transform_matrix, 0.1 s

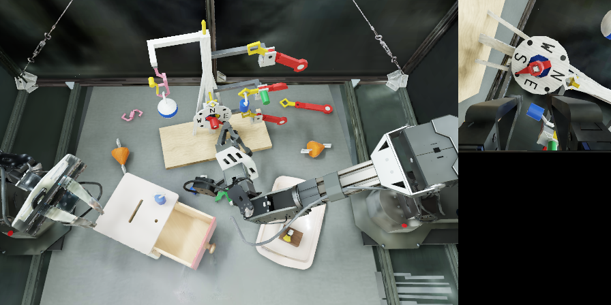R 155 -45 176, 95 22 -22, 11 42 90, 30. L -71 198 285, -46 -89 -1, -89 46 -1, 14. Camera -196 -27 821, 42 -2 -91, -2 -100 1
right matrix: -0.287 0.114 0.951 0.155 0.883 0.416 0.216 -0.045 -0.371 0.902 -0.220 0.176; gripper: 0.030
left matrix: -0.013 -0.890 -0.456 -0.071 -0.008 0.457 -0.890 0.198 1.000 -0.008 -0.013 0.285; gripper: 0.014

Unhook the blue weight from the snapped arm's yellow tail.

right matrix: -0.203 0.177 0.963 0.161 0.976 -0.044 0.214 -0.057 0.080 0.983 -0.164 0.177
left matrix: -0.013 -0.889 -0.457 -0.071 -0.008 0.457 -0.889 0.197 1.000 -0.008 -0.013 0.285; gripper: 0.015
